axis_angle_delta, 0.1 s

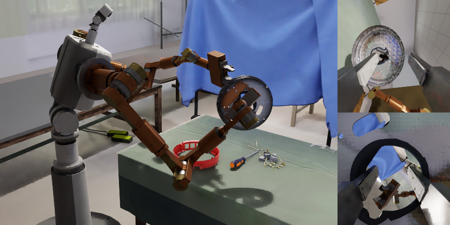R 712 -399 332, 62 72 -31, -64 23 -74, 41. L 728 -259 428, 11 -99 -5, -23 -7 97, 44. Base. Head -17 48. Camera -224 -1735 884, 37 86 -34, 92 -40 0

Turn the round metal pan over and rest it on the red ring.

right position: 0.1 0.2 0.0; gripper: 8.1
left position: 0.0 -0.3 -0.2; rotation: 0.93 -0.33 -0.12 0.1; gripper: 5.6
base: 0.0 0.0 0.0
head: 0.2 -0.1
